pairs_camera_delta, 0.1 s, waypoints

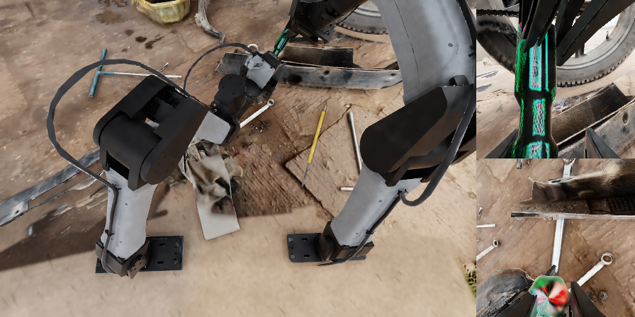R 122 -297 476, -40 -11 91, 88 22 42, 21. L 98 -259 530, 63 -77 13, 78 63 -3, 44. Camera 598, 2 -33 -94

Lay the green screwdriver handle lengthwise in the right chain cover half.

R: position x=+6 y=-2 z=+5 rotation rx=+0.6 ry=+1.8 rz=+0.1 grip=-10 | L: position x=-20 y=+25 z=+12 rotation rx=+0.5 ry=+0.3 rz=+0.0 grip=+1
